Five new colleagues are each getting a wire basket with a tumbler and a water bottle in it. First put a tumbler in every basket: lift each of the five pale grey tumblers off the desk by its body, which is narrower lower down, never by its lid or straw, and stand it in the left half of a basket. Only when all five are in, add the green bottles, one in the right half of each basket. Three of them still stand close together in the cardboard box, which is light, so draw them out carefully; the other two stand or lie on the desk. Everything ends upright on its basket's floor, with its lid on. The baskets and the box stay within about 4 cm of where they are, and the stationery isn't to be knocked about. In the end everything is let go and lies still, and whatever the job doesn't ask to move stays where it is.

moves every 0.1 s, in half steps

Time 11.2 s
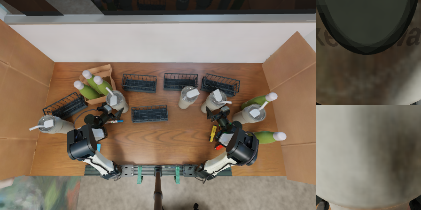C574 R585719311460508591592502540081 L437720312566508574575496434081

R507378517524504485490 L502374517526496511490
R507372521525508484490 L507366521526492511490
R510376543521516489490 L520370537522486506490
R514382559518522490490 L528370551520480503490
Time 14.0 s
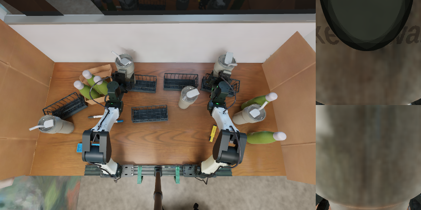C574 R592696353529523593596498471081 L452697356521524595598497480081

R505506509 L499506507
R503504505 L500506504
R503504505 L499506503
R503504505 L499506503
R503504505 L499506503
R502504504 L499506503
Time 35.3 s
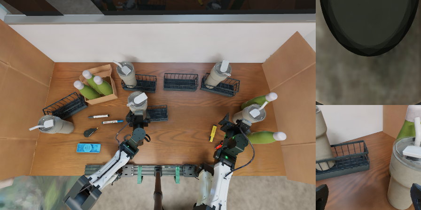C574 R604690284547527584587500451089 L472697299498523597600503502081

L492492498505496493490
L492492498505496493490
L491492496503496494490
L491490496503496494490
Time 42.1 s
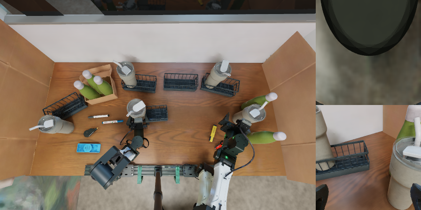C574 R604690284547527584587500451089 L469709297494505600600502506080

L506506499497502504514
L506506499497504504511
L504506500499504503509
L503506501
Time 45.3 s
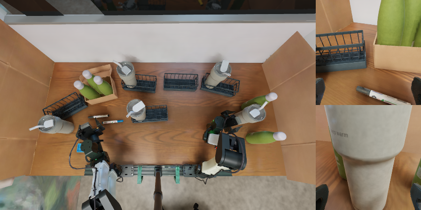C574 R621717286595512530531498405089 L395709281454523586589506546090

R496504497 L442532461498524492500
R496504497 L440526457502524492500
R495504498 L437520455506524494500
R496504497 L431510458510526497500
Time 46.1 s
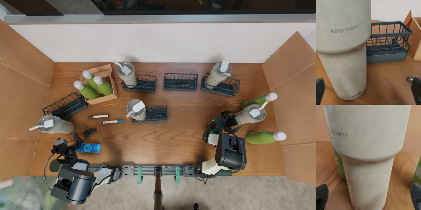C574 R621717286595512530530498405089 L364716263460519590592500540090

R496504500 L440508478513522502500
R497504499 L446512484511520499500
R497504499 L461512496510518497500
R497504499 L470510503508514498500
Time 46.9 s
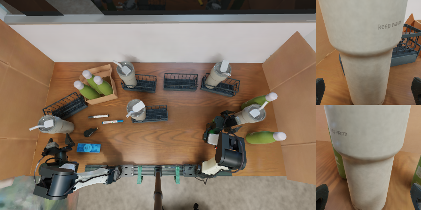C574 R621717286595512530530498405089 L353718262470513594595502530090

L497504495502502492500
L497502495502502492500
L497504495502500492500
L499504494502500492500
L499504494502500492500
L499504494502500492500
L499504494502500492500
L499504494502500492500
L499504494502500492500
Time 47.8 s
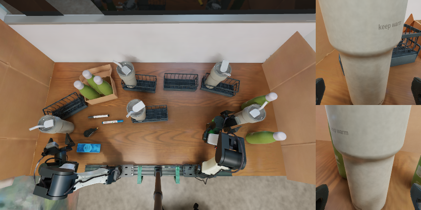C574 R621717286595512530530498405089 L353718262470513595595501530090

L499504494503500494500
L497504495
L499504498
hold
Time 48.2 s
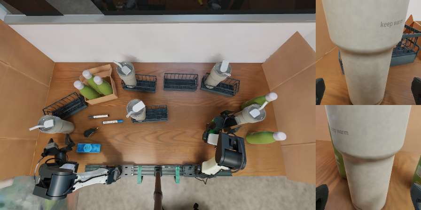C574 R621717286595512530530498405089 L353718262470512595595499530090

hold
hold
R516506505501500497500 L492508514
R531512511503500496500 L487514530503500501500
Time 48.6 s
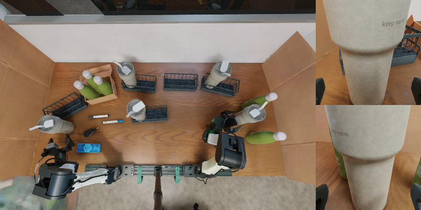C574 R621717286595511530530500405089 L352719262470511595595500530090

R546518518500500496500 L481516545
R553516521499498494500 L480516552504498498500
R545508523500496496500 L480510543
R538508523495494496500 L481508536503494496500
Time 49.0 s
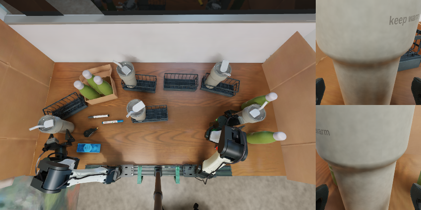C574 R628719288596508527527501404089 L350721269472509595596500529090

R532502521496494497500 L482506530503494496500
R528502519498494496500 L485504526
R526502518498494496500 L487504523
R522506515496494497500 L488502520
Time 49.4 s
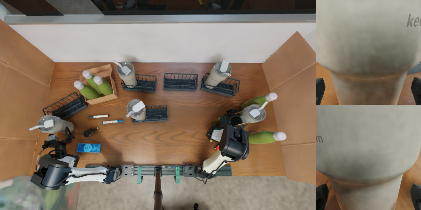C574 R632720289596508528528501404089 L348721273471508595596499529090

R523504513496494497500 L489502522
R523502513 L489502522501496502500
R524500514 L492504523
R518500513 L493502517
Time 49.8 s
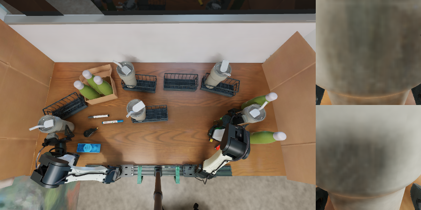C574 R634720290596507528528500404089 L348721276471508595596500529090

R513502511 L495502512
R509504509 L493500508
R511504508 L495500507
R511504508 L497500506
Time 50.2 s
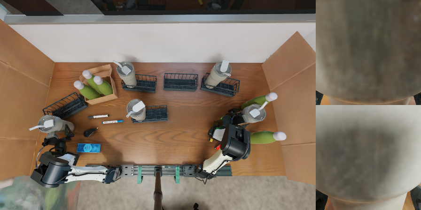C574 R635720290596507529529500404089 L347721276470507595595499530090

R511504508 L497502506
R508504507 L497502506
R508504507 L497502506
R508504507 L497502506
R508504507 L497500506
R508504507 L498500505
R508504507
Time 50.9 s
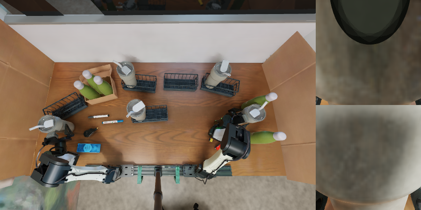C574 R635720291595507529529500404089 L347722277470508595595500530090

R507502505
R505498504
R504498503
hold
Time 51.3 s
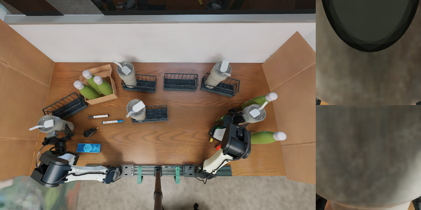C574 R636720291595507530530499405089 L347722277470508595595500531090

hold
hold
hold
hold
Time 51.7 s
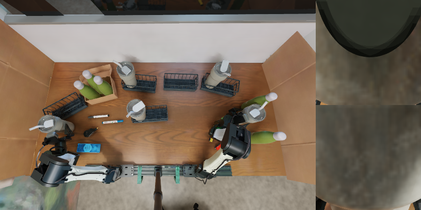C574 R636720291595507530530499405089 L347722277469508595595500531090

hold
hold
R500500500502500499460 L500500500502500499460
R500500500502502499460 L500500500502500499460
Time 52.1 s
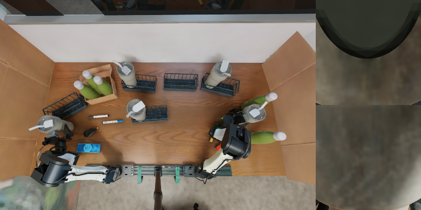C574 R636720291595507530530499405081 L347722277469508595595499531080

R498500501500500500460 L499500498500500500460
R498500501500500500460 L499500498500500500460
R498500501500500500460 L499500498500500500460
R500474504505500497490 L494474501503500505490
R502446508511500494490 L489446501504500511490
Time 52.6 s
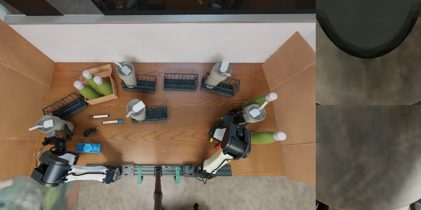C574 R636720291595507530530499405081 L347722277469508595595499531080

R504420511515500494490 L488420502506500515490
R504394511520500491490 L488394502506500519490
R498374513524498489490 L489372497508498523490
R493362513527494487490 L490352494509496529490
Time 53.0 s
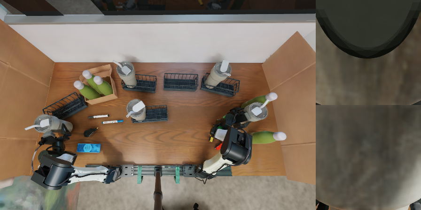C574 R636714292595508531532498405081 L346716277468509594595497532080

R473362522526484488490 L486338487508490527490
R451366531524476489490 L485336481507486521490
R426378540520470491490 L481326481507482521490
R405388547517464493490 L476318481508480523490
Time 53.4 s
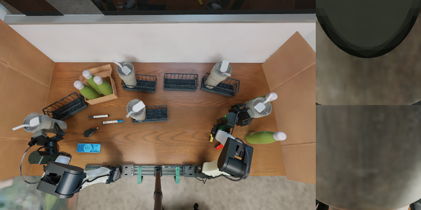C574 R630701297591505541541501409081 L345701275463511592592495538080

R392402548515462494490 L471320484506480524490
R391410543513464495490 L470328487506480524490
R390418540511466496490 L470348496506484524490
R391420539511466496490 L471364505506486524490
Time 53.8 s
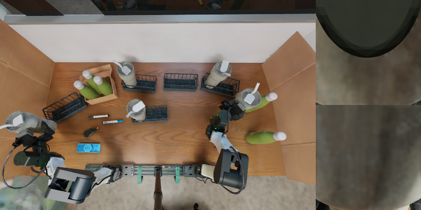C574 R612694306581506559559500419081 L339686274454513588588495547080

R393416538514468497490 L475390525504488523490
R394410540517468498490 L480406543504492523490
R394402544519468497490 L481424565501494522490
R396390548522468499490 L475446580499494519490
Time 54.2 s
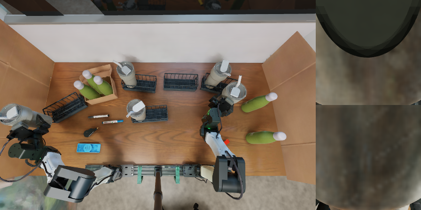C574 R595692313568510573573496432081 L337681283451513586587497549080

R398384547522470499490 L476470586497494515490
R398382547523470501490 L477478583496494514490
R398384547523470501490 L479474566497492515490
R396384548524468503490 L480464554501492518490
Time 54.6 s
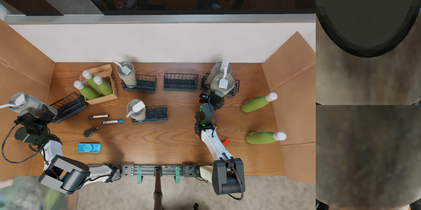C574 R579686322554510583584496446081 L336689297451521585586497550080

R395390550522468502490 L478462535502494520490
R394400551518468504490 L477466524502496517490
R392416557515468503490 L477472512501498515490
R390428558512466505490 L478474510502498512490
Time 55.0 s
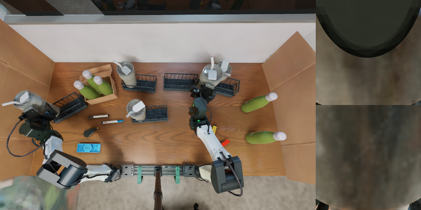C574 R563680331540510591592497460081 L334696300450526583585496553080

R388436559510466506490 L482474510502500512490
R388436559510466506490 L483476511502502512490
R387436560512466509490 L485488510500502509490
R387438560512466509490 L486500508501502506490
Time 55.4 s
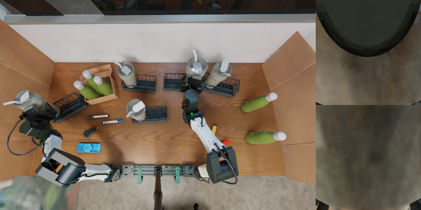C574 R546681342522515596597496478081 L332698302450526582585497553080

R388444559513466511490 L489502506
R390448558511464512490 L493506504499502503490
R402456549512466514490 L495506503
R414460542510466515490 L496504500
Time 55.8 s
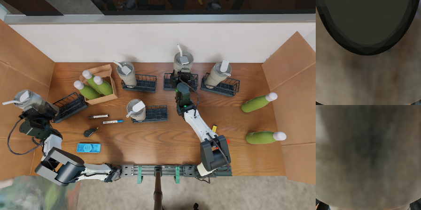C574 R531686351505519598600497495081 L331698302449525583585498553080

R435466531510474515490 L497504499
R449464523512480514490 L497504499
R464466517511488512490 L498504501
R474464514510492510490 L497504499
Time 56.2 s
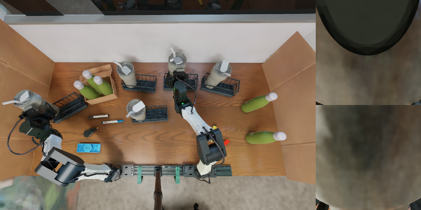C574 R526695355496525597600498505081 L331698302449525583585498553080

R480460513512496509490 L497504499
R483458514512498509490 L497504499
R484472513511500508490 L497504499
R486486512506500506490 L498504501
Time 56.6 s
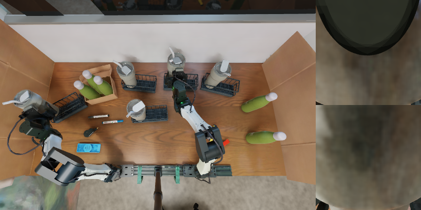C574 R525696356495525597600499505081 L331698302450525583585498553080

R487494509 L498504501
R488504507502500504490
R489504504
R488502502
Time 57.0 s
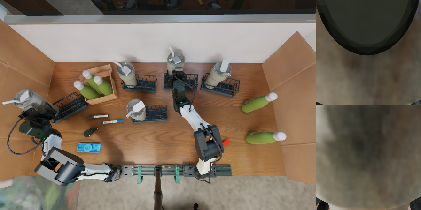C574 R525697357495524597600499505081 L331698303450525583585498552080

R489502501
R489502501
R488502500
R490500499
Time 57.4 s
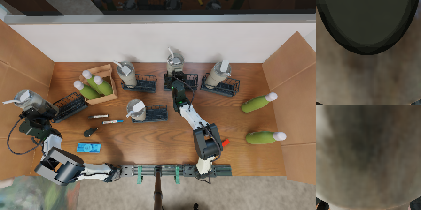C574 R524702358495528596600498505081 L331698303450525583586499552080

R490474499505500504490
R490450499511500508490
R490448499511500508490
R490448499511500508490
R490450499511500508490
R490448499511500508490
R490448499511500508490
R490448499511500508490
R490448499511500508490
R490448499511500508490
R490450499511500508490
R490450499510500506490
R490452499510498506490
R490452499510498506490
R490452499510498506490
R492452498510500506490
R492452498510500506490
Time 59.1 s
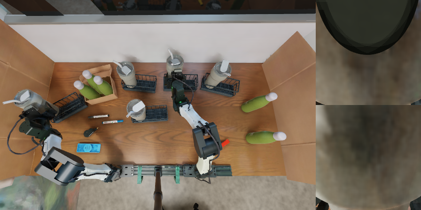C574 R524703358496529596600498505081 L331698303450525583586499552080

R492454498510500506490
R492454498510498506490
R492454498509498504490
R493454499509498504490
R489464506511498503490 L494478506507500508490
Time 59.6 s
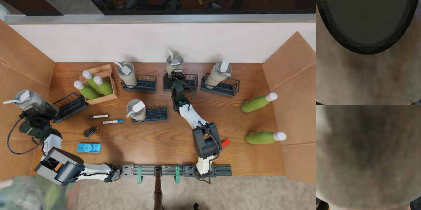C574 R524703358495529596600499505081 L331698303450525583586499552080

R488474511514498504490 L486454512510500515490
R487478514515498503490 L485458515513500516490
R492490515514500501490 L487460514516500516490
R498514505513500500490 L493450504520498521490
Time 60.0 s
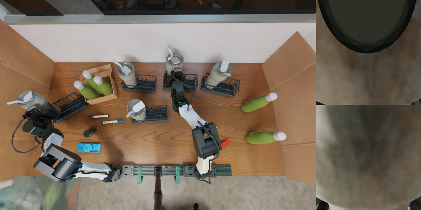C574 R522698359494520598600502506081 L329704304450524583586498552080

R499534494514500497490 L503450494524500523490
R502556483511500494490 L511480487521500518490
R504578477501500490490 L515506485516500509490
R504582482496502489490 L514504488512500505490
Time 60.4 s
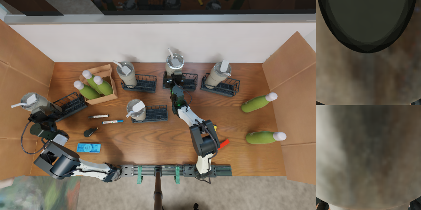C574 R522699357492508599600504507081 L331708303449516584586500552080

R506574485493502488490 L509490491513500507490
R505560488497502490490 L505480493514500508490
R508550489498504492490 L504488491510500506490
R508552489497504490490 L506492490507500505490
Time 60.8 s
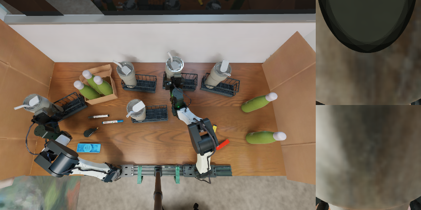C574 R522702356492506599600503508081 L332710303449511585586500552080

R506552490494504489490 L506494490506500503490
R507552492494504489490 L504498491
R509550491492504490490 L504504491
R509550491493504492490 L506508490
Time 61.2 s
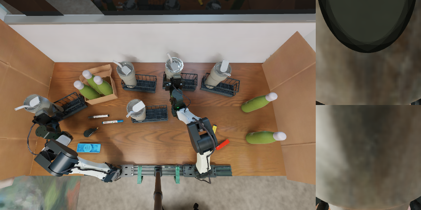C574 R522704356492506599600502508081 L332710303449509585586500552080

R509550491495504491490 L505514488501500497490
R509550491495504491490 L505516488
R509550491492504490490 L506514490
R510544492492504490490 L505514488
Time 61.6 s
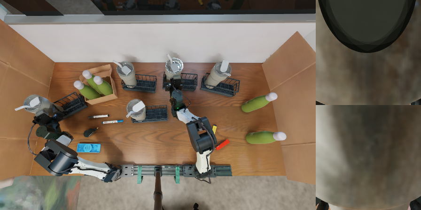C574 R522705356492506600600502508081 L332710302449508586586500551080

R508540493493504492490 L506514490
R508540493493504492490 L506514490
R508540493493504492490 L506514490
R508540493493504492490 L506514490
R508540493493504492490 L505514488
R508536493493504492490 L506514490
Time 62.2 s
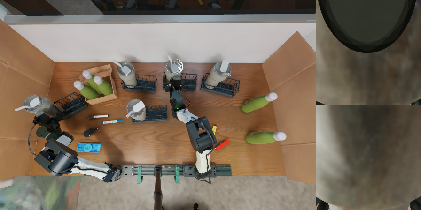C574 R522708355493507600600501507081 L332710302449508586586500551080

R504524495494502494490 L504514491
R503514496 L503514494
R503514496 L503514494
R503514496 L502514492
R503514496 L502514492
R503514496 L503514494
R503514496 L503514494
R504512498 L502514492
R504512498 L503514494
R504512498 L503514494
R504512498 L503514494
R504512498 L502514492
R504512498 L503514494
R504512498 L503512494
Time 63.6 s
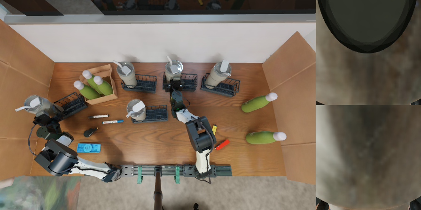C574 R522709355494507600600499507081 L332710302449507586586500551080

R504510498 L503514494
R502510499 L503514494
R502510499 L503514494
R504510498497500499514 L503514494498500496514
R502510499497500499510 L503512494498500496511
R502510499497500499508 L502512495498500496510
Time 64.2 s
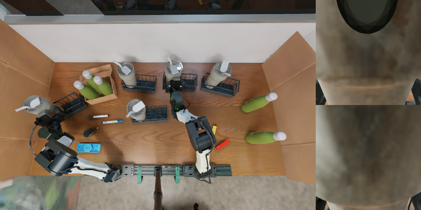C574 R523709355494508600600499506089 L333714301449511586586498551090

R501504502 L497492499
R500504500 L494478501
R498504501 L494478501503498505500
R499492482496500500500 L503456485501498506500
R500482462492500502500 L511434469500498509500
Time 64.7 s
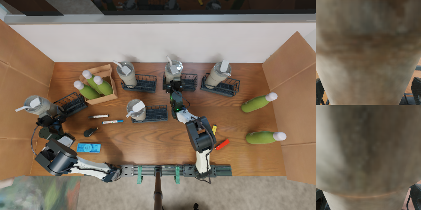C574 R523712353495511599600498506089 L334717300450515585586496551090

R500466441489500501500 L520416453498498508500
R497436436493498504500 L525400445497500511500
R508430439498502508500 L534400454499508514500
R519440444500508509500 L541406466501514518500
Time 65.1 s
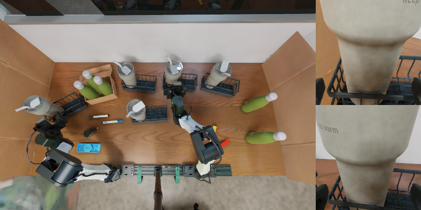C574 R524707342495518598600496506089 L339711290450521584585494552090

R549460448502514508500 L565422490501526518500
R573472446501518506500 L587430505501534518500
R602476449502522508500 L603432530501542518500
R625472454505526509500 L611432549501548518500
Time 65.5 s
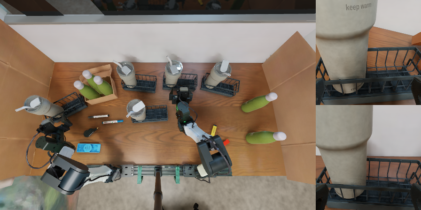C574 R536705332504520598600496497089 L352708290464525590592494539090

R637472459507528508500 L620434569502552517500
R636476458506526506500 L625436578502556517500
R634480457506524506500 L619442576501554515500
R629480457506522506500 L608438573504550516500
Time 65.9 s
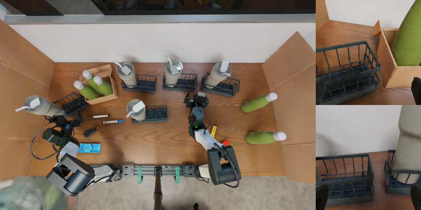C574 R561704324522520596598496479089 L372710300491531595599490513090

R624482460506520506500 L585430568511544519500
R619484460506518506500 L569422565514538522500
R618486458505516504500 L549434556513532520500
R616488457505514504500 L537448551511528517500
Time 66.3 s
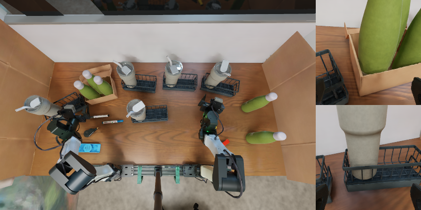C574 R584704316537520591593498463089 L384708308508531595599491494090

R616486457505514502500 L518452538511518517500
R614488458505514502500 L508458527509512513500
R613488457503512501500 L502456520509508513500
R611488458503512501500 L499454519510506515500
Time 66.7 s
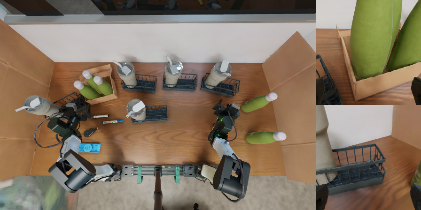C574 R607704307550520584586498449089 L386708309512531594599492490090

R609488458503512501500 L497454520512506514500
R609492461503512501500 L497454520511504512500
R605494470503510501500 L497456520511504512500
R601496481503508501500 L497454520511504512500
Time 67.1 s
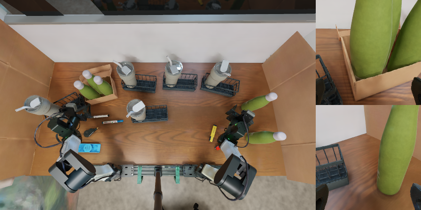C574 R627706297561522576578498438089 L386708309512531594599492490090

R590490499504506500500 L497454520511504512500
R580488509506506499500 L497454520511504512500
R561492519506504499500 L497454520511504512500
R551496522506502499500 L497454520511504512500
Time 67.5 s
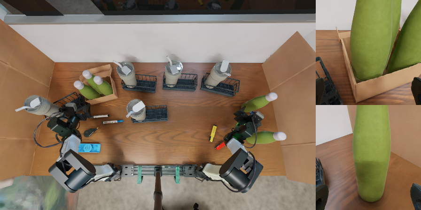C574 R638708296566523572574499433089 L386707310512530595599493489090

R532490521 L497460515508504511500
R522484515505498497500 L500472509507502508500
R512480514505498497500 L502482504504502507500
R512478514505496497500 L503486501503502505500
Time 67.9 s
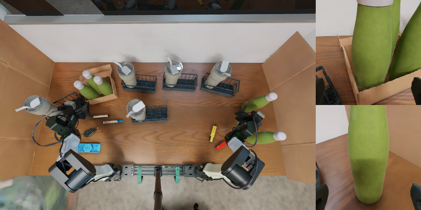C574 R640710297566523571573499432089 L385704312513529595599496488090

R512478514505498497500 L501486502503502505500
R512478514505496497500 L501486502
R512478514507498496500 L501486502
R512478514505496497500 L500486500
